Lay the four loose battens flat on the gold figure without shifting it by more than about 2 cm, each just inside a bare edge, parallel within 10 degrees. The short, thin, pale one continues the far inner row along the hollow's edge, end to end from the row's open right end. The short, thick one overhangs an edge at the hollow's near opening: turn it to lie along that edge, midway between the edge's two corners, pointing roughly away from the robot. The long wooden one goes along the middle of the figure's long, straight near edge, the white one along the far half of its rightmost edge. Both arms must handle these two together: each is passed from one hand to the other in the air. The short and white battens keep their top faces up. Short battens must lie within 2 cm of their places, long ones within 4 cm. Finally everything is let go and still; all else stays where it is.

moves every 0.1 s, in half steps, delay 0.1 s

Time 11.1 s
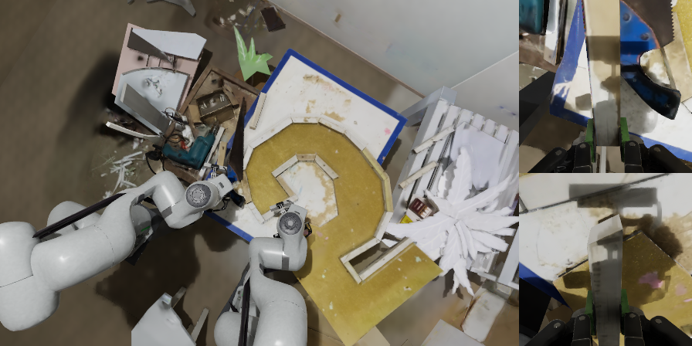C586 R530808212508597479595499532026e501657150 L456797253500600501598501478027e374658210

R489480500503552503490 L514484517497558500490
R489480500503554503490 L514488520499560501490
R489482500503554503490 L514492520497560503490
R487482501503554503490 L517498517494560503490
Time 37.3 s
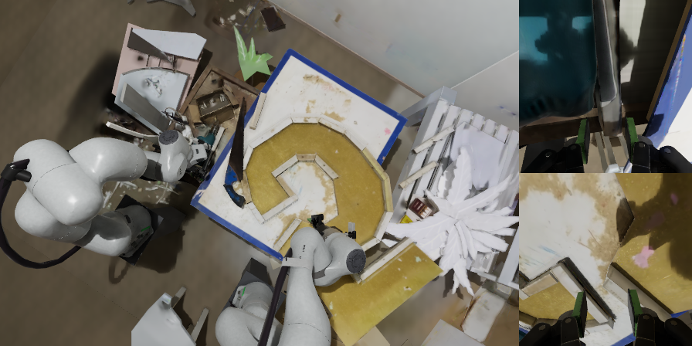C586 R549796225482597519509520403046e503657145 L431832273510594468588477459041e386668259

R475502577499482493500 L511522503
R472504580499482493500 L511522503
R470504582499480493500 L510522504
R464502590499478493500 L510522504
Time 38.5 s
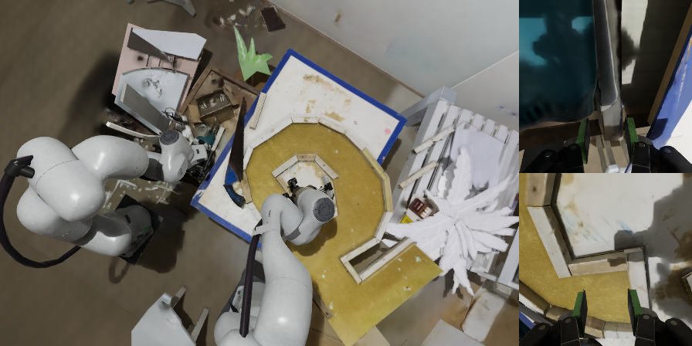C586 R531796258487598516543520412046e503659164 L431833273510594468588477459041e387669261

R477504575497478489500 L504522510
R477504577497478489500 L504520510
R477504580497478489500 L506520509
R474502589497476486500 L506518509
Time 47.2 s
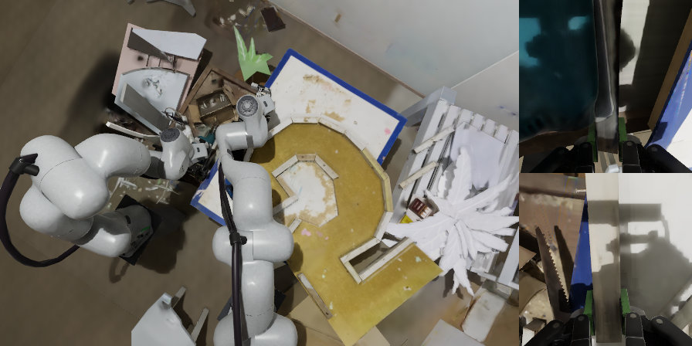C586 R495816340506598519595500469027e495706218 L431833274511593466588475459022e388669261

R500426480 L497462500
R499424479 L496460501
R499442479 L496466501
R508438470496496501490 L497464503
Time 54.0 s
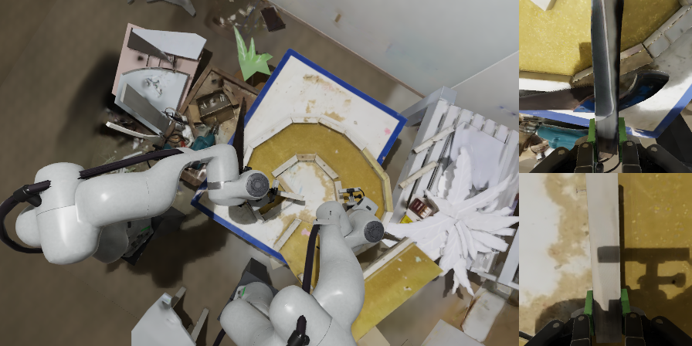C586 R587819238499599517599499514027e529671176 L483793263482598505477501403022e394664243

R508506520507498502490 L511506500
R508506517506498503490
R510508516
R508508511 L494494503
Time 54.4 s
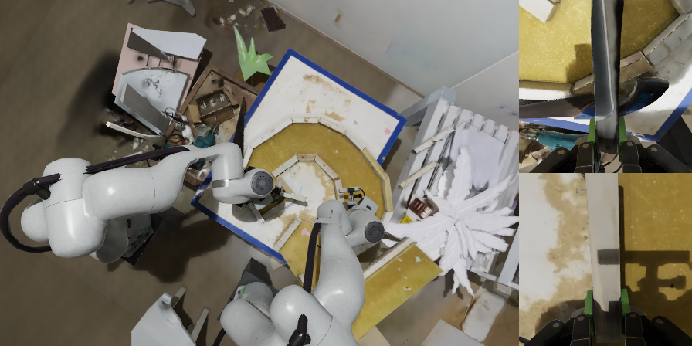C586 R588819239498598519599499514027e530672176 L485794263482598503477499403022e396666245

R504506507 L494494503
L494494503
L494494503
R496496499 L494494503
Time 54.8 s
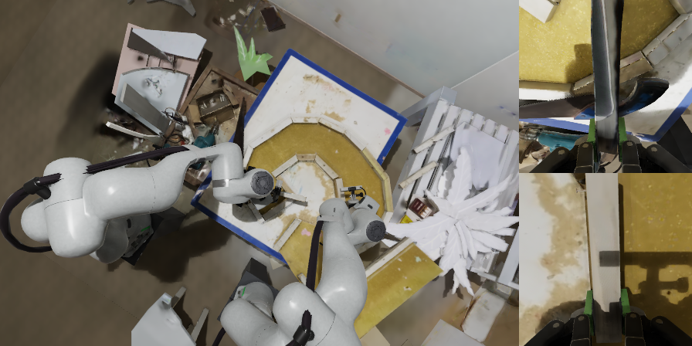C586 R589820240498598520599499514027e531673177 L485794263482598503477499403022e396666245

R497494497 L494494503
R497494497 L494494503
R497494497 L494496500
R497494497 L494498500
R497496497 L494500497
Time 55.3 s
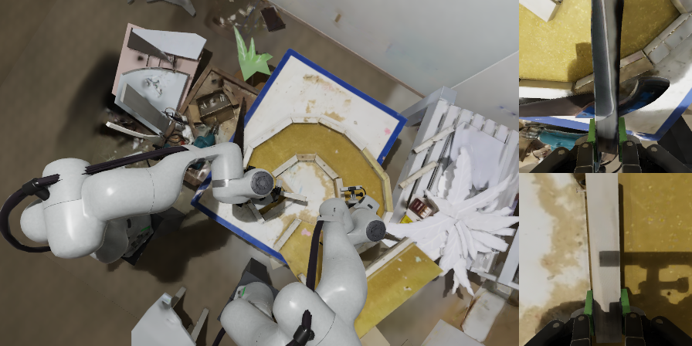C586 R589820240498598520599499514027e531673177 L485793263482598504477500403022e396665245

R497496497 L494502497
R497494497 L494504497
R497494497 L496504499
R497494497
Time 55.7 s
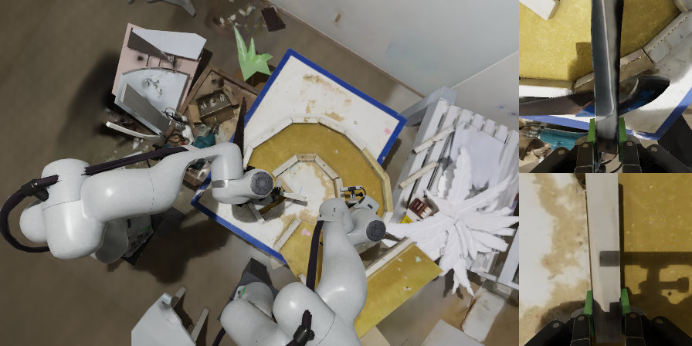C586 R588820240497598520599500514027e531673177 L484793263481598504476500403022e395665245

R497496497
R499498496
R499500496
R499500496
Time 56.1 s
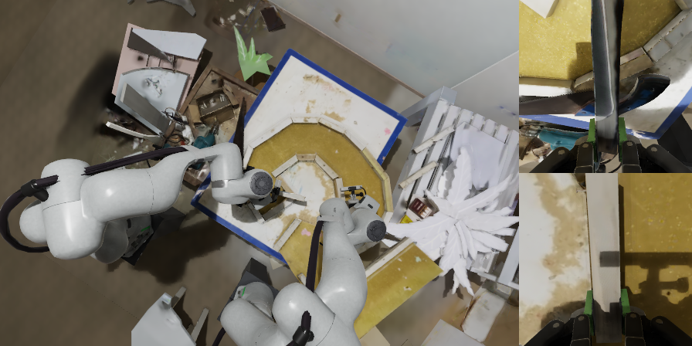C586 R588820241497598520599500514027e531673177 L484793263481598504477500403022e395665244

R499500496
R499500496500500500536
R499500496500500500536
R499486496500500500536
R497472497500500500528
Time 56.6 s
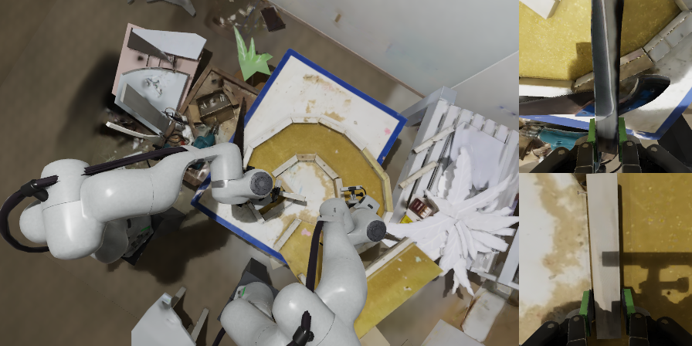C586 R588820240497598520599500514048e530672176 L484793263482598504476500403022e395665244

R497460497500502500515
R497452497499506501500
R497450497494516503500
R496448499491526506500
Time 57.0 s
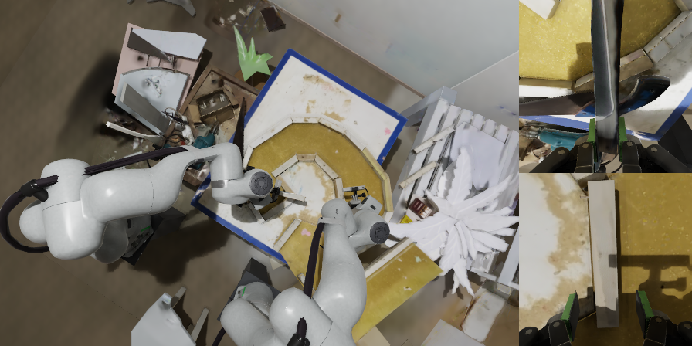C586 R589813240496598521599501512063e527669173 L484793263482598504476500403022e395665244

R496442499487534507500
R497436500484542510500
R501430501483546511500
R508426503483548511500
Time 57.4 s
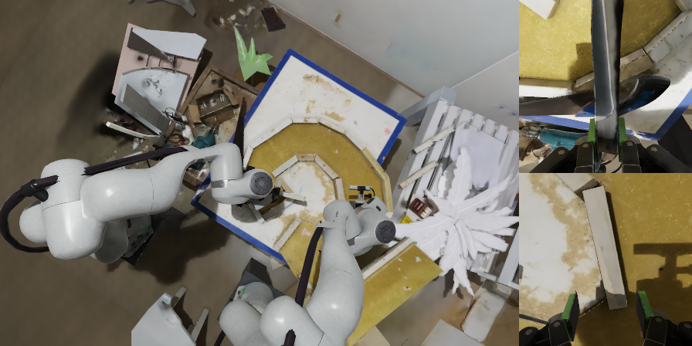C586 R586804239493598516599508492063e522666170 L484793263482598504476500403022e395665244

R513424504483550511500
R514426503481550510500
R513430504481550510500
R510434504481550510500
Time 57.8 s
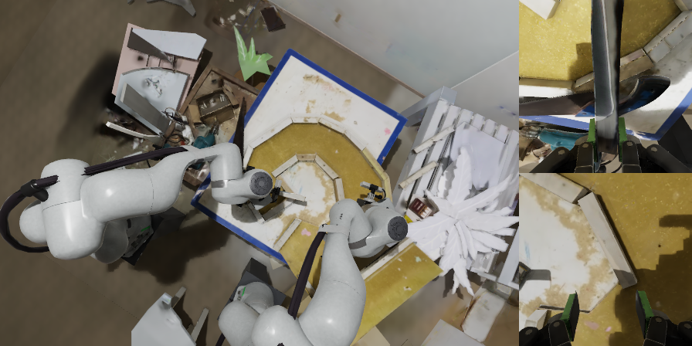C586 R586792239488598512593516466063e518663166 L484793263482598504476500403022e395665244

R501442507480550508500
R496448507480550508500
R484456510480550508500
R479462510479550507500
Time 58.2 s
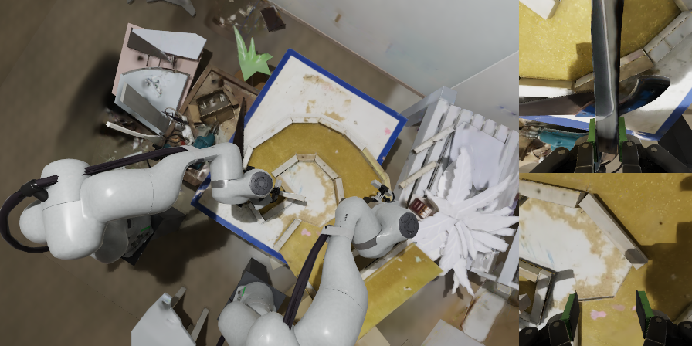C586 R582783240482598510579520443063e516661163 L484793263482598504476500403022e395665244

R469470511479550507500
R462476512479550507500
R455480513480550508500
R449482516480552508500
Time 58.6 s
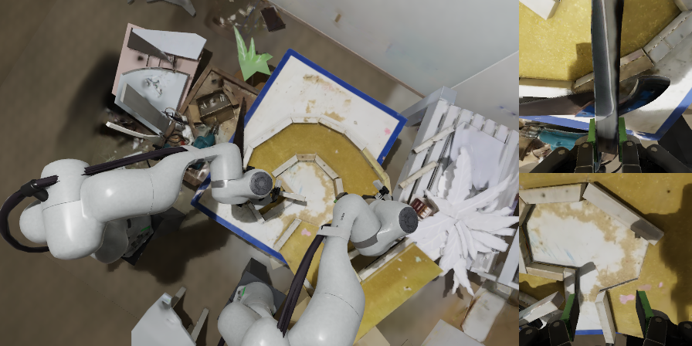C586 R574778242477597506561519423063e513660162 L484793263482598504477500403022e395665244

R445484517481552510500
R439486520483554511500
R436486520484554512500
R435488519484554512500
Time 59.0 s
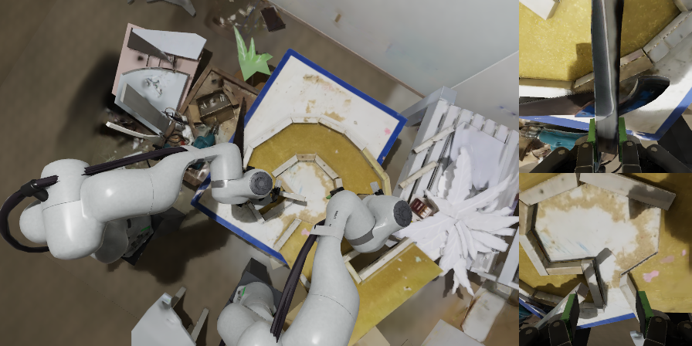C586 R564775244471596505538516409063e511660160 L484793263482598504477500403022e395665244

R433488517484554510500
R430486517484554510500
R429486516484554510500
R429486516484554512500
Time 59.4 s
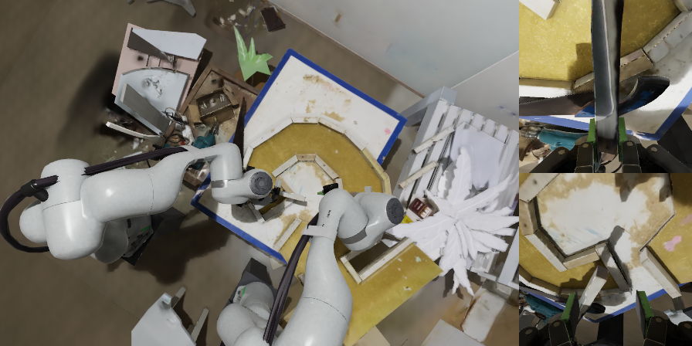C586 R554773246465594506512511401063e508659158 L484793263482598504477500403022e395665244

R426492516484554512500
R425498517483554511500
R428524517486544508500
R432546519490536504500
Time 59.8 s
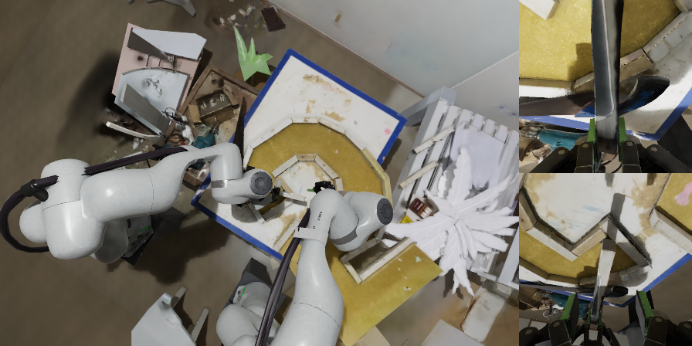C586 R541771248459591508488503401063e505658156 L484793263482598504477500403022e395665244

R440562519493528501500
R452576516494520497500
R463576516496514496500
R476570518496510496500
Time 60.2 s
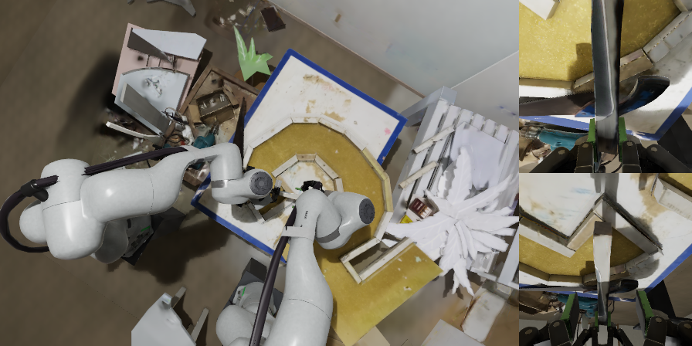C586 R531779249458590510479501402063e504658156 L484793263482598504477500403022e395665244

R488566520496508496500
R495560521496508496500
R500556523497506497500
R501550521497504497500
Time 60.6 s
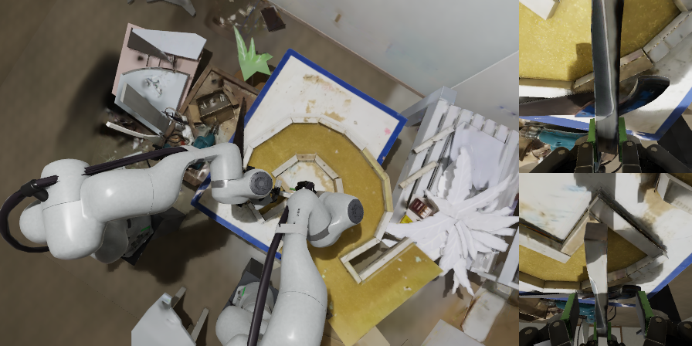C586 R528786249459590510477500403063e505658159 L484793263482598504477500403022e395665244

R502544520
R502540520
R502538520
R502540520
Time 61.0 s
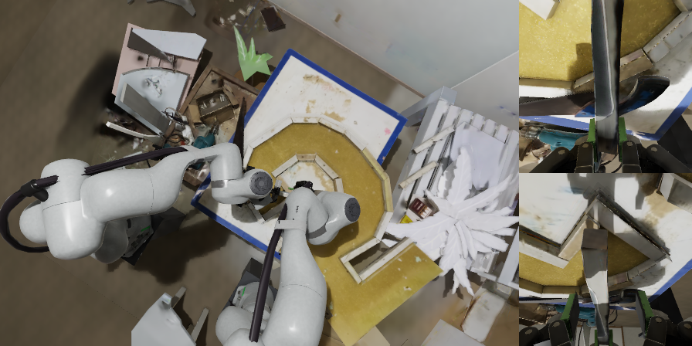C586 R527789250458590509477499403063e505659161 L484793263482598504477500403022e395665244

R501540518
R504536518
R505530517
R508524517
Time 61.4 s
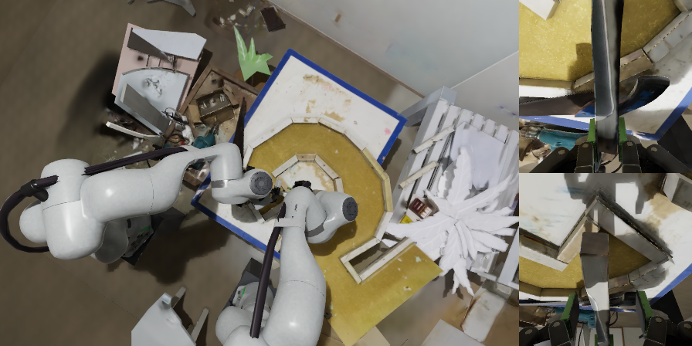C586 R527792250458590509477499403063e506659162 L484793263482598504477500403022e395665244

R508522517
R508520517
R508520517
R505518514
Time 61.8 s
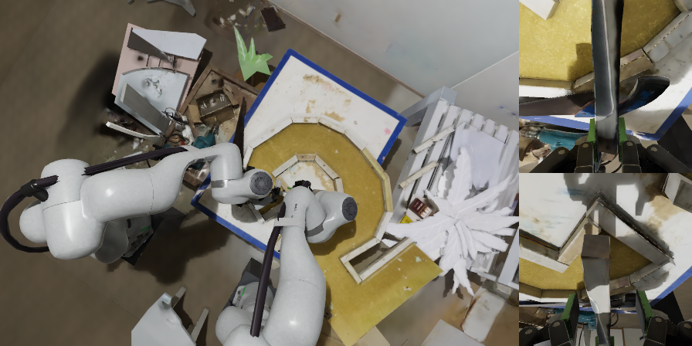C586 R527793251459591510476500403063e506660163 L484793263482598504477500403022e395665244

R504514513
R504506510
R504500510
R504496507
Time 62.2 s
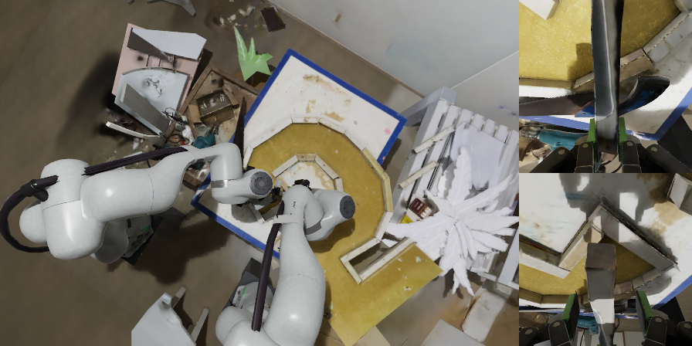C586 R528795252460591509476500403063e507660165 L484793263482598504477500403022e395665244

R501494504
hold
hold
R499498496
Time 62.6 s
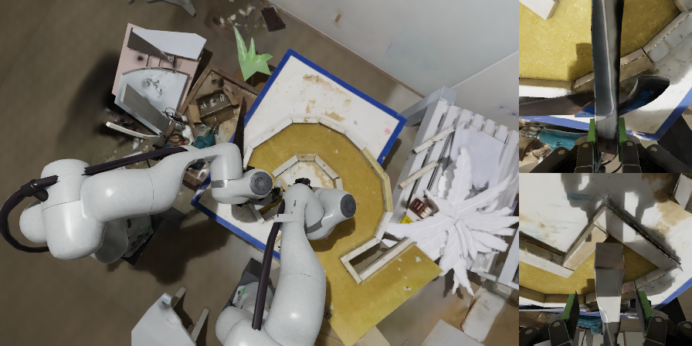C586 R528795253460591510476500403063e507660166 L484793263482598504477500403022e395665244

R499498496
R499498496500502500460
R499498496500502500460
R499498496500502500460
R499498496500500500460
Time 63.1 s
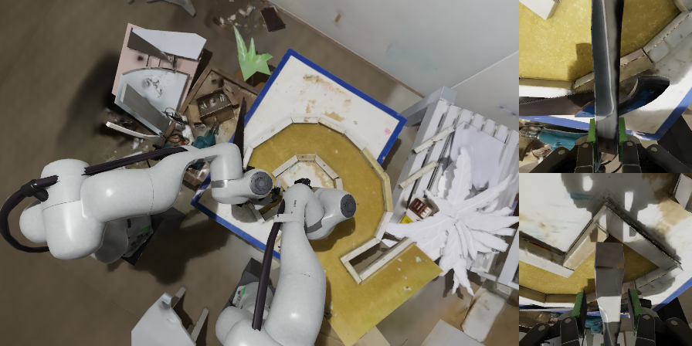C586 R528795253460591510476500403031e507660166 L484793263482598504477500403022e395665244

R499498496500500500470
R499498496500500500478
R499498496500500500479
R499498496500500500479
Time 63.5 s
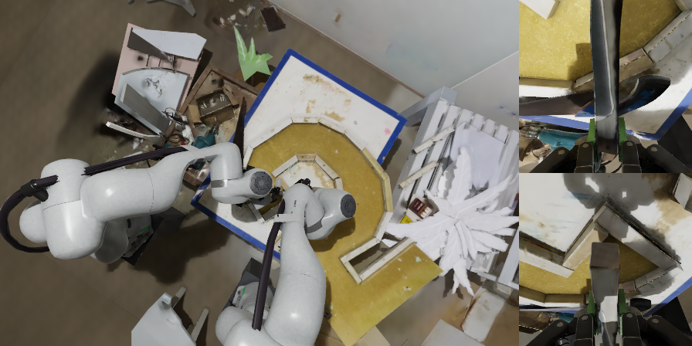C586 R528795252460591510476500403022e507660166 L484793263482598504477500403022e395665244

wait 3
R499498496
L500498497500500500539
L500498497500500500539
R514498492 L493486498500500500539
R531498489 L483474503500500500529
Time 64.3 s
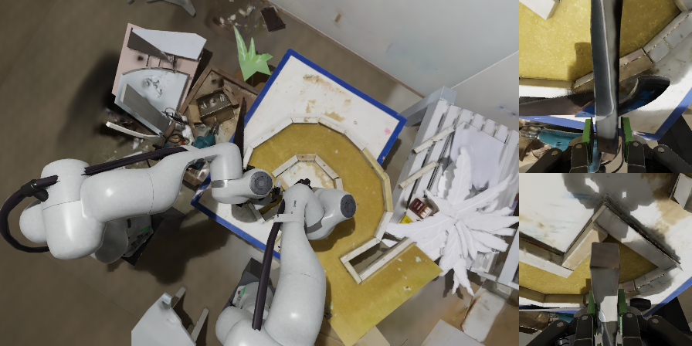C586 R528795252460591510476500403022e507660165 L484793263482598504477499403045e395665244

R560496484500502500490 L470452509501500499516
R581496477500502500490 L453436515
R580496479 L446438516
R585498473499506499490 L440434516504500504500
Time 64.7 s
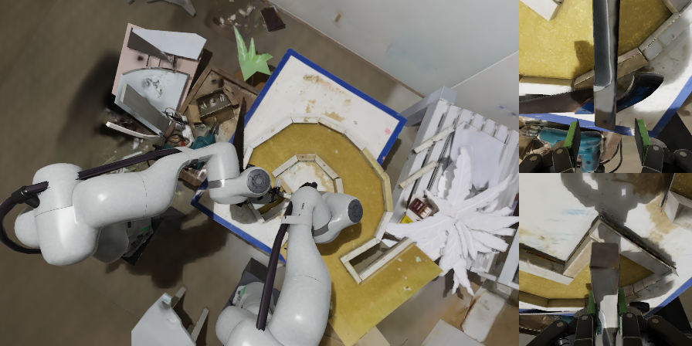C586 R536795248459591512472500404022e509660165 L483787263484599502477499403061e391663240

R588502468497510497490 L439434514504500504500
R593504461497514497490 L440432513504500504500
R576506469497508497490 L450448512
R571508462496514499490 L450448512
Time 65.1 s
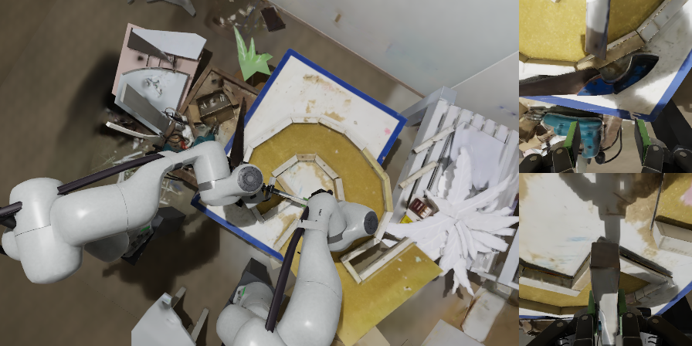C586 R547794243460590516463500407022e511660163 L478777265484599503476500403061e385659232

R572510453496520499490 L452446510
R570510449496524499490 L453446512
R572512439494530500490 L457452513
R573512438496536501490 L460460513
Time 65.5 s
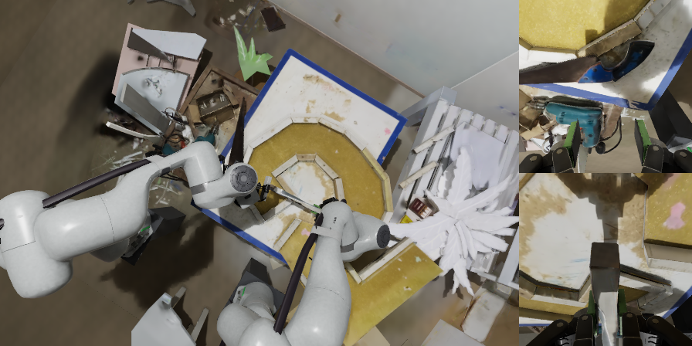C586 R557795235462590519452498412022e513660162 L474770265484599504476500403061e380658226

R565510446497534500490 L464470512
R566508445499538499490 L469482511
R567506446499540499490 L473492509
R563504450499536499490 L477496508
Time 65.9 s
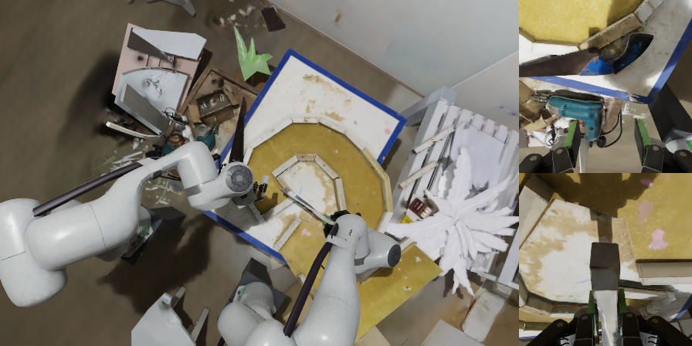C586 R566797226464590524437496422022e515660159 L472766265484599505476501403061e378657222

R565502446499538499490 L477498508
R569502445497540497490 L480498508
R566502447497538497490 L480496508
R567502446499538499490 L483496508
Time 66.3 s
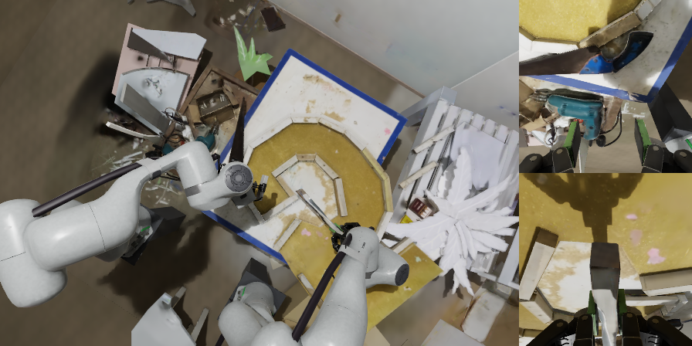C586 R576798217468590530424494435022e516660157 L471766266483598504476500403061e378657222

R570502443499538499490 L487496504
R567504446499536499490 L493498501
R570506443496538499490
R575510442496540499490
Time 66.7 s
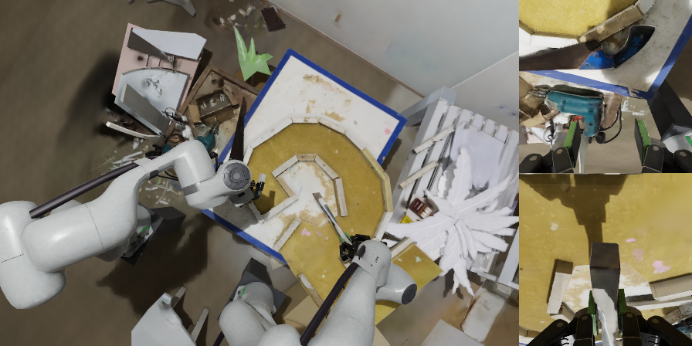C586 R584798208473590535413494451022e518660155 L469766267483598505477500403061e377657221

R570512446496536499490
R575514442496538499490
R579518441494538500490
R577520442494536500490
